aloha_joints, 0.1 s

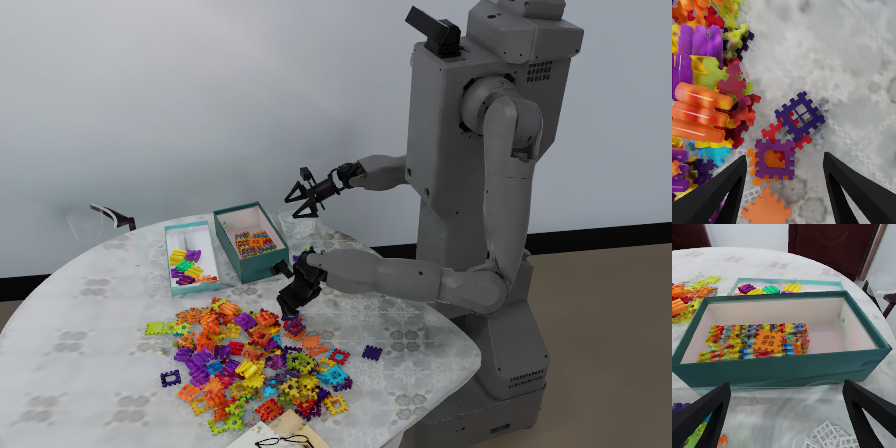R joints 30 -3 -2 125 -4 -27 -1, 449 -246 141, 93 -2 -37, -2 -100 0, 89. L joints 16 29 -25 -94 -28 51 73, 569 143 79, 15 -37 -91, -89 -46 4, 61. Camera 942 1492 1309, -29 -77 -56, -94 35 0
[0.287, 0.501, -0.443, -1.649, -0.491, 0.896, 1.277, 0.68, 0.523, -0.052, -0.037, 2.177, -0.069, -0.466, -0.012, 0.99]

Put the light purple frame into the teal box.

[0.264, 0.482, -0.411, -1.632, -0.533, 0.871, 1.296, 0.69, 0.523, -0.052, -0.037, 2.177, -0.069, -0.466, -0.012, 0.99]
